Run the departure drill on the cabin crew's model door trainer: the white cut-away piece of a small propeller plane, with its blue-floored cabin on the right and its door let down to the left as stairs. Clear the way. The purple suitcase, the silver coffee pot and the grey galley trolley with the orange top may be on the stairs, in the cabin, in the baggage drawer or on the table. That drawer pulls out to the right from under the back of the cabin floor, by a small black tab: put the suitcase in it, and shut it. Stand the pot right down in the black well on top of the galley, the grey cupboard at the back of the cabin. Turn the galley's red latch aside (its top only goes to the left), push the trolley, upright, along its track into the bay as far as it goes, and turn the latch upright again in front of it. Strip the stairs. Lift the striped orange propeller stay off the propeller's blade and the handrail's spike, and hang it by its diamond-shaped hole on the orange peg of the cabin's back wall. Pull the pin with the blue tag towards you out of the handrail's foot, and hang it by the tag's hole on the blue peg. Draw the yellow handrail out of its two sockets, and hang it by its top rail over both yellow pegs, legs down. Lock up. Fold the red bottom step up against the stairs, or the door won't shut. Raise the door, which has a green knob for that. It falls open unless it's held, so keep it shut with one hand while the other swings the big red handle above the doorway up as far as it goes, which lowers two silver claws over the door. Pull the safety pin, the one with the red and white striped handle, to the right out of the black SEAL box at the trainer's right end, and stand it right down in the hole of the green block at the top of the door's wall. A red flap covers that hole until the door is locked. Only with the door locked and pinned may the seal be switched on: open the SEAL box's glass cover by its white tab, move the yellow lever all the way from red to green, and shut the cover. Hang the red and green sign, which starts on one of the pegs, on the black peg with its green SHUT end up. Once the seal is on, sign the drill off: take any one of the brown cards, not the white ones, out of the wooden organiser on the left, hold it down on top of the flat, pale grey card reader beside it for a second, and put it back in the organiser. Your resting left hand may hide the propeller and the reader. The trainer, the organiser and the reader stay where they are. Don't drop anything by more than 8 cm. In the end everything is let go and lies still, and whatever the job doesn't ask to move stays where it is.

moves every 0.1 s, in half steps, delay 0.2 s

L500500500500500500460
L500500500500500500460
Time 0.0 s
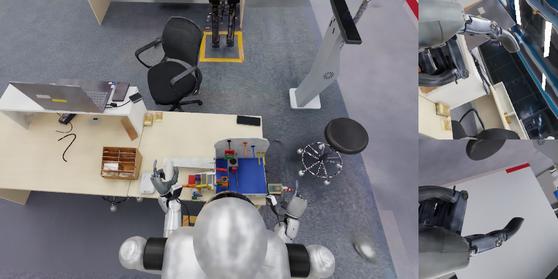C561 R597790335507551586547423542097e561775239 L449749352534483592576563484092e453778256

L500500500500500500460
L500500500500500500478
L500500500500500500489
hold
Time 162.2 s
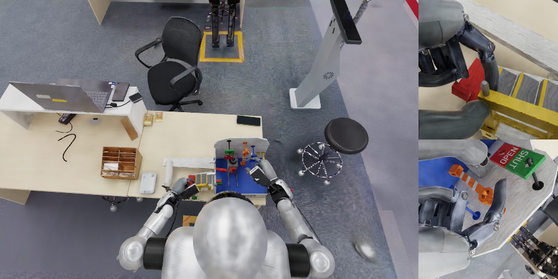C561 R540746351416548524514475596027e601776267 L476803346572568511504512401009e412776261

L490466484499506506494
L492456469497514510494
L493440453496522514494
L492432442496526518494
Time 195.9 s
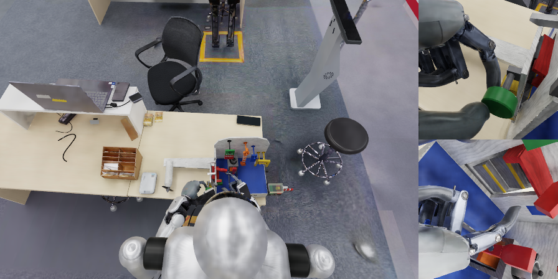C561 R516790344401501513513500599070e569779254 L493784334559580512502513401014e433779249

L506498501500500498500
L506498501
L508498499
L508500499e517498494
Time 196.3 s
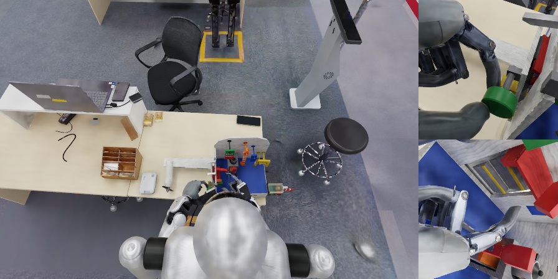C561 R516790344401501513513500599071e569779254 L494784334559580512503513401014e437778248

L510500499e517498494
L508498501
L506498501500500498500
hold
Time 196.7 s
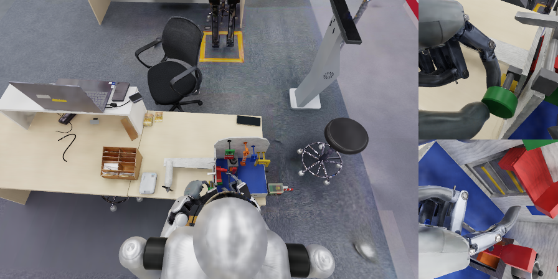C561 R516790344401501513513500599071e569779254 L496784334560579512503513401014e439778248

hold
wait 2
L502500498
L504500499
hold
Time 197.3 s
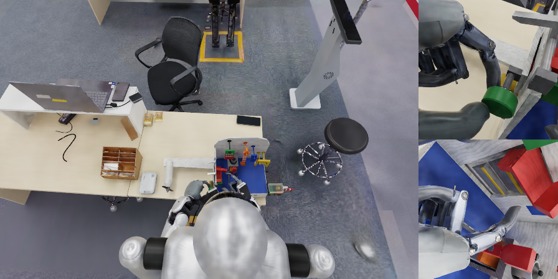C561 R516790344401501513513500599071e569779254 L496784334560579512503513401014e439778248

hold
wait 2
R494484501
R490468503500498502500
R500458500499498506500
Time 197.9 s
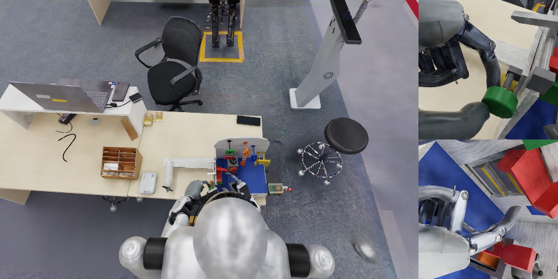C561 R516788345401501513513500599071e569779253 L496784334560579512503513401014e439778248

R514458498499498506500e531506494
R515452496501498506500e539506497
R512454498503498505500
R506454499501498506500
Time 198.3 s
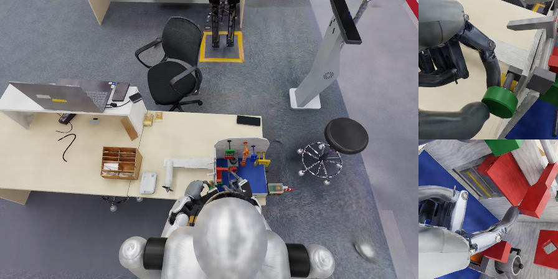C561 R517781345401497512512502599071e571779252 L496784334560579512503513401014e439778248

R498454498501498506500
R488456498501498506500e511502506
R480456497501498508500e510502512
R488474498
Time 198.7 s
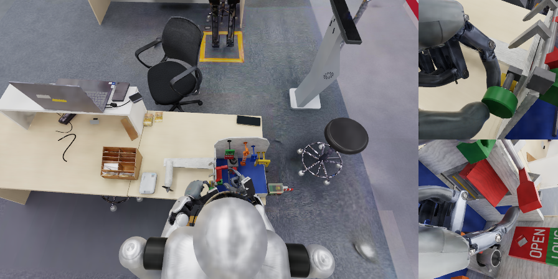C561 R517771345401492511511502599071e573779252 L496784334560579512503513401014e439778248

R498490500
hold
hold
hold
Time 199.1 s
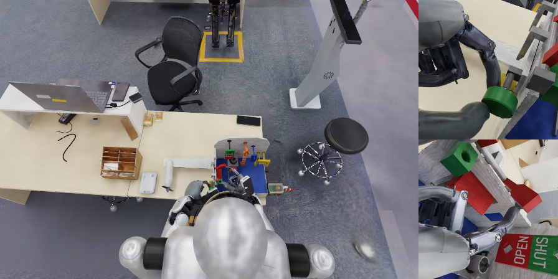C561 R515768345401490510510501599071e574779254 L496784334560579512503513401014e439778248

hold
R498498500
R494496501
R492494501
R492492499e511502510
R490492499e514502512
R492492499
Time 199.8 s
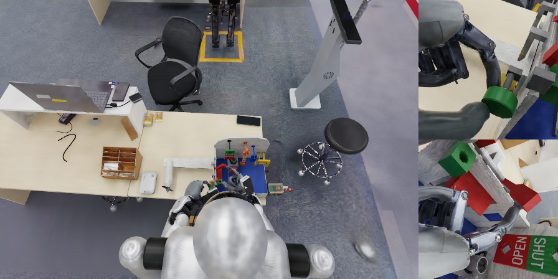C561 R515767345401490511511502599071e574779254 L496784334560579512503513401014e439778248

R500500500500500500500
hold
hold
hold
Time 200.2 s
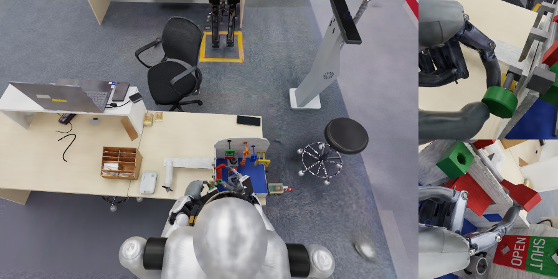C561 R515767345401490511511502599071e576779255 L496784334560579512503513401014e439778248

L502500500498500500520
L502500500498500500520
L500500500500500500512
L500500500500500500508
L500500500500500500508
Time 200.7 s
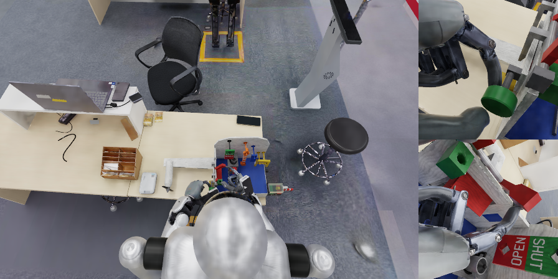C561 R515767345401490511511502599071e576779255 L496784334560579512503513401021e439778247

L500500500500500500507
L488496498500500500507
L478490497500500498507
L470486500500498498505
L470492500
L476498501
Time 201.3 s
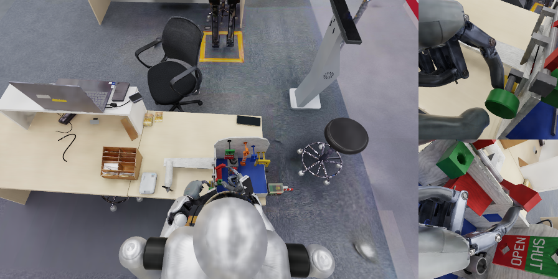C561 R515767345401490511511502599071e576779255 L494781333562578512502513401026e438778247

L482488501495504491500
L484474502491510479500
L493470507491510475500
L505472509491508475500
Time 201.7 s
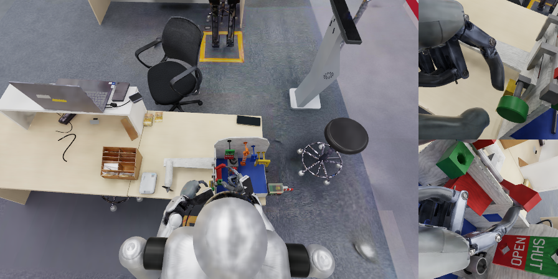C561 R515767345401490511511502599071e576779255 L492777333571571504498509400026e437778248

L513474510491508475500
L513474510491510475500
L505486509494506485500
L495500507
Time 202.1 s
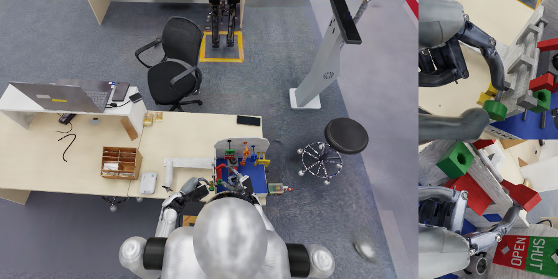C561 R515767345401490511511502599071e576779255 L495771334582556495491504400026e439779250

L494504503
L495504503
L495504503
L495506503
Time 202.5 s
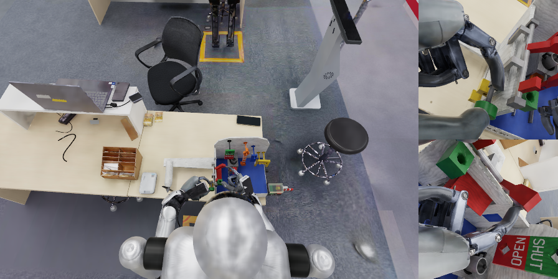C561 R515767345401490511511502599071e576779255 L495771334583555494491504401026e440779251

L495504503
L498502502
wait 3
R502502500
R506504501
R508508501
R510510501
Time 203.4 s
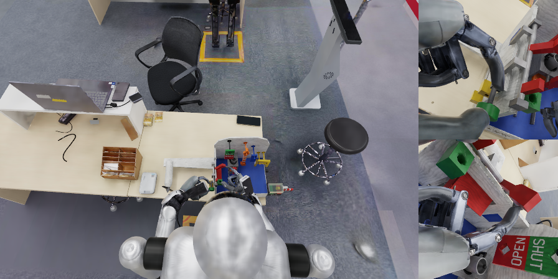C561 R515767345401490511511501599071e576779255 L494771334583556495491503400026e440779251

R512512502e521502507
R510510503e521500507
R507508505499502496460
R507506505498502498460
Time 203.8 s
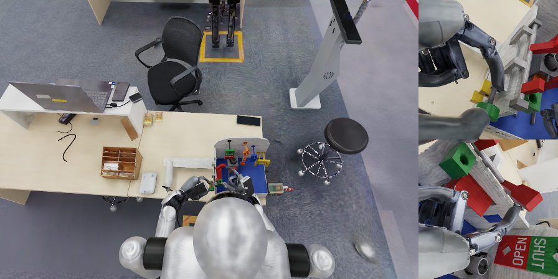C561 R515768344401489510510501599063e578780255 L494771334583556495491503400026e440779251

R506506503498502498477
R506506503
R504504503
hold
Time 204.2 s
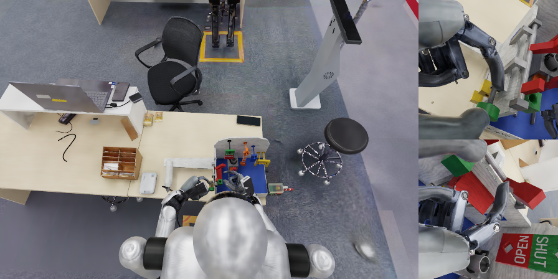C561 R516768345401490511511502599032e579780256 L494771334583556495491503400026e440779251

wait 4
R516514504501502494500e512500502
R560554517504506474500e542500502
R625598532505512450500e580496503
R690624541507516432500e615488504
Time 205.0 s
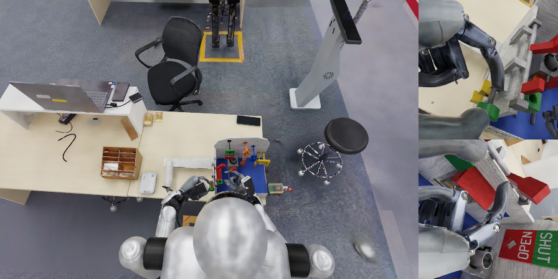C561 R524776347401502514514499599031e587779256 L494771334583556495491503400026e440779251

R742620544507518418500e637474505
R777594541506518412500e643458506
R784554532506516416500e637444505
R764520521504512426500e619438503
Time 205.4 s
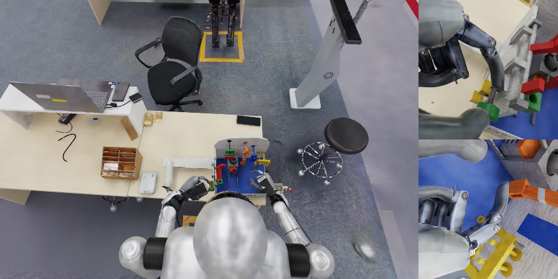C561 R566795355416547526522485596031e605775256 L494771334583556495491503400026e440779251

R712494512502510442500e591444503
R634486507501508464500e556462502
R552492501500502484500e524482501
R510498499
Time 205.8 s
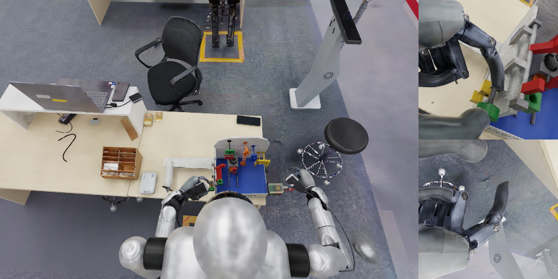C561 R609797358444576534521474594031e624766257 L494771334583556495491503400026e440779251

hold
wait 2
R498540471489490492500e507494493
R503612408471470476500e521484479
R512632383466466471500e524480473
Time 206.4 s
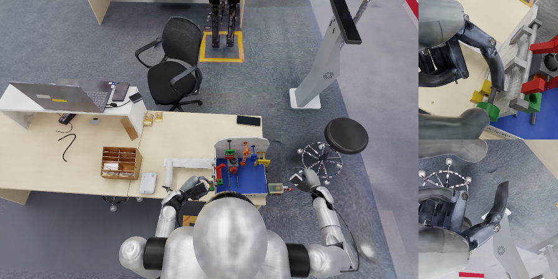C561 R609799356446578530517475595031e626764256 L494771334583556495491503400026e440779251

R514574429480484485500e515488482
R509518481494498497500
R502502498
hold
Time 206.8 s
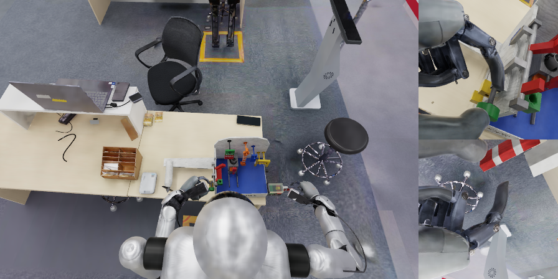C561 R610815342453588511501488599031e629762253 L494771334583556495491503400026e440779251

hold
R500508500
R500516500
R497516504
R497514504
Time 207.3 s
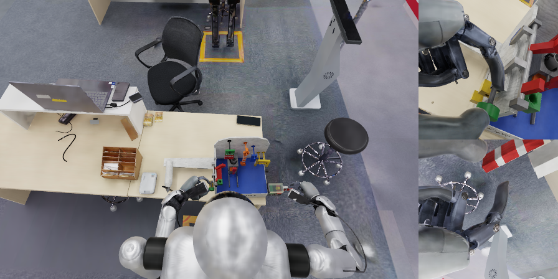C561 R611817342453588510501489599031e628762254 L494771334583556495491503400026e440779251

R497512504
R497512504
R497508504
R494506503
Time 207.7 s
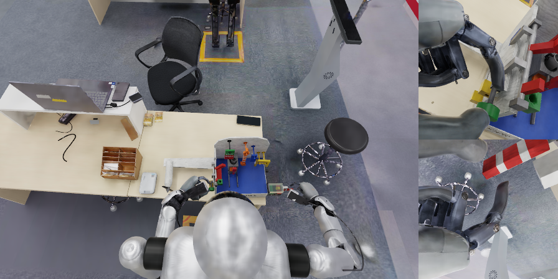C561 R611820342453588510501489599031e627763255 L494771334583556495491503400026e440779251

R490504503e505496507
R488504502e505496507
R497502504
R495502503
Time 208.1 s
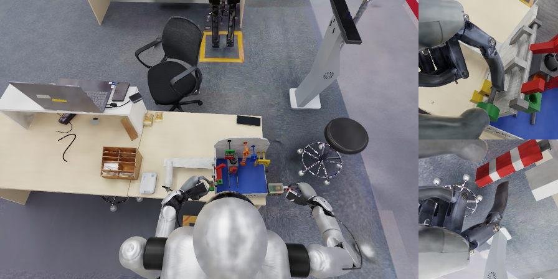C561 R609821342453588510501489599031e627763256 L494771334583556495491503400026e440779251

R492504503
R490504503
R490504503
R492504501
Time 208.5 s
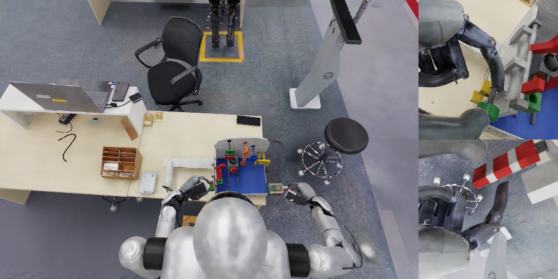C561 R608822342453588510501489599031e627763257 L494771334583556495491503400026e440779251

R494502503500500500485
R495500503500500500485
R495500505500500500480
R495500505500500500487
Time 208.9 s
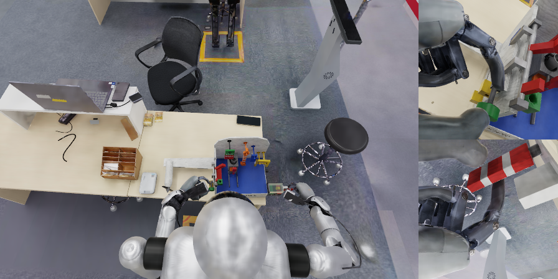C561 R607822342453588510501489599015e626764257 L494771334583556495491503400026e440779251

R495500503e505496507
Re505494507
hold
hold
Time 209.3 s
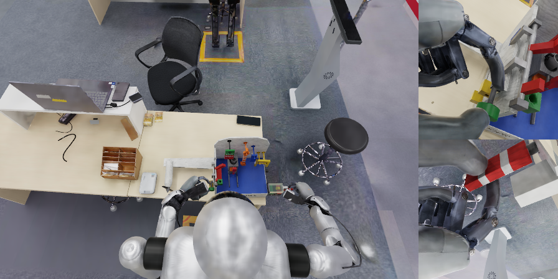C561 R607822343453588510501489599007e627763257 L494771334583556495491503400026e440779251

hold
R502498500501500496497
R508494501501500490497
R518496501501500492497
R528498500
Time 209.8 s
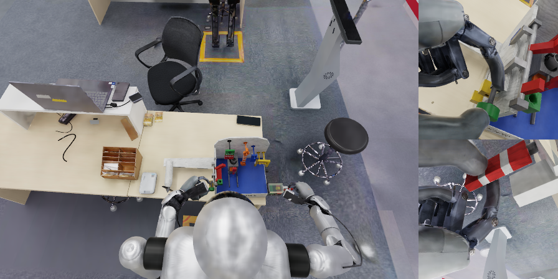C561 R607822343456589510500489599007e628763258 L494771334583556495491503400027e440779251

R530498500500502498497
R530498500
R532498500
R534498501
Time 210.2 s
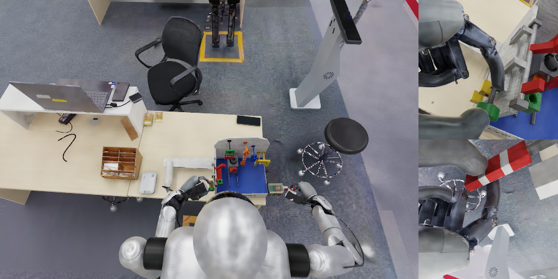C561 R611821343457590510500488599007e629761258 L494771334583556495491503400027e440779251

R537478511494508499497
R539458522488514502497
R540434530485520504497
R539422536481524503497
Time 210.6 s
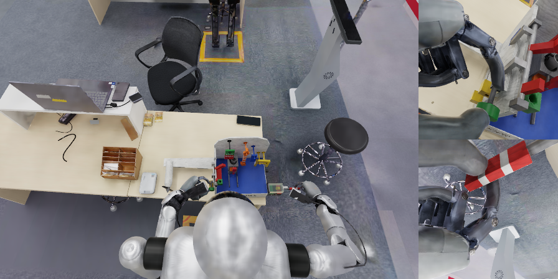C561 R618818345456590508505494600007e631759258 L494771334583556495491503400027e440779251

R523450521490514501497e528468502
R509482505
R504498499
R504496501
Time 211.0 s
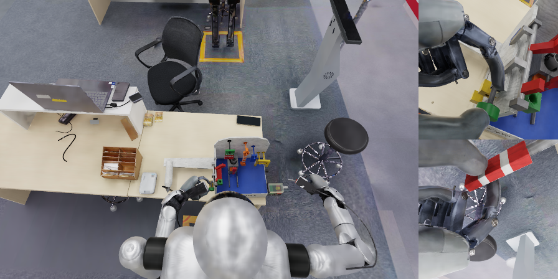C561 R622809349456589505516502599007e636754258 L494771334583556495491503400027e440779251

hold
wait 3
R487498504500494500497e499502506
R448492511499482496497e494504515
R398482522501466490497e490508531
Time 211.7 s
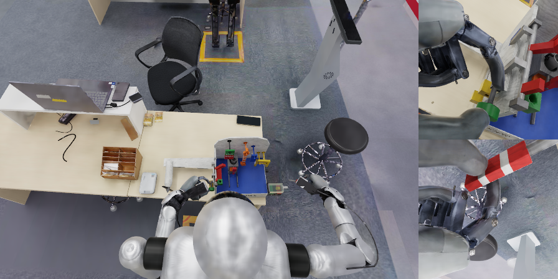C561 R622808349456590505515502599007e636754260 L494771334583556495491503400027e440779251

R352466530504452484497e483512546
R330448531510442475497e477512561
R320428529519436466497e474508573
R323410526528434456497e470502583
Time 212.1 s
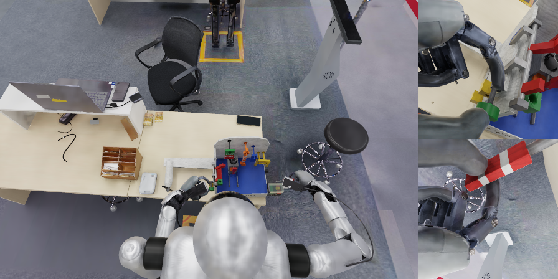C561 R592803352473596492477501597007e633755269 L494771334583556495491503400027e440779251

R337392524542438447497e467492590
R353374524554446445497e467482594
R374362519562454446497e465474592
R393350513569462451497e465466588
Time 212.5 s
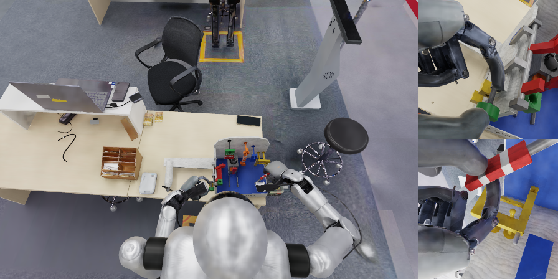C561 R562784355513598517439494579007e627753285 L494771334583556495491503400027e440779251

R411350504570470459497e467460578
R428358496567478467497e470458569
R443374488560484478497e474460557
R460402486546490486497e480468542
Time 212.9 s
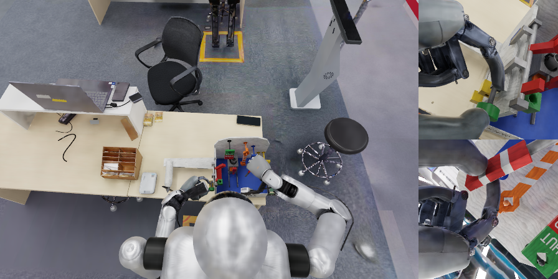C561 R546757355531572562422482560007e622747298 L494771334583556495491503400027e440779251

R477440491527494492497e486480524
R488474496510496497497e494490511
R496492499
hold
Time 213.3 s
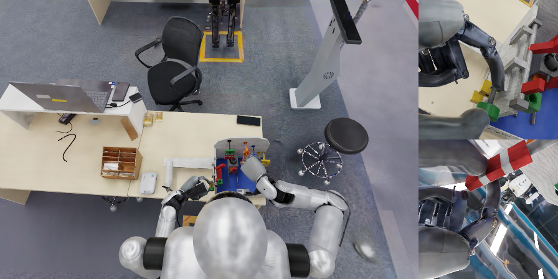C561 R542746353532559574419476553007e619743303 L494771334583556495491503400027e440779251

hold
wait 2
R484506498498498498497e487502508
R447520491497494492497e453502530
R400532480496486483497e414498553
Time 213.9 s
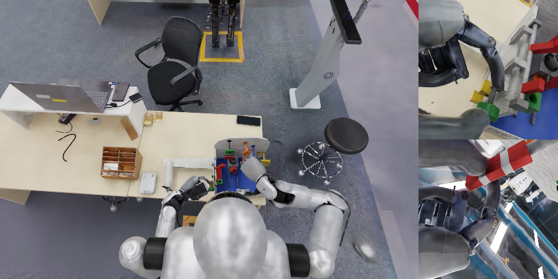C561 R541747353532559574418477553007e616742306 L494771334583556495491503400027e440779251

R369532468499480476497e384488563
R366524459506478471497e373480559
R385514458510478473497e385476544
R422502469508486483497e421480527
